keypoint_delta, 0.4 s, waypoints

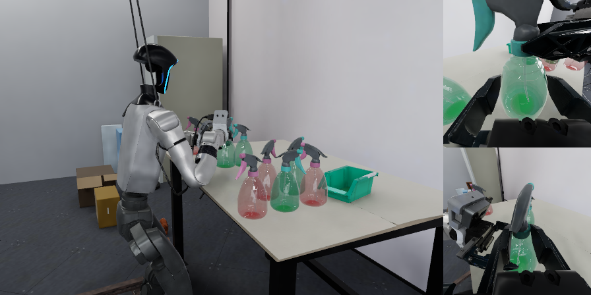R 13 234 1281, 22 10 97, 98 0 -22, 30. L 7 284 1287, 89 11 -45, -45 -1 -89, 69. Camera 409, 0 22 98, 100 0 0

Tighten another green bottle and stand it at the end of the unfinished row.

R500500500529499494471499507 L500500500494500488506500512
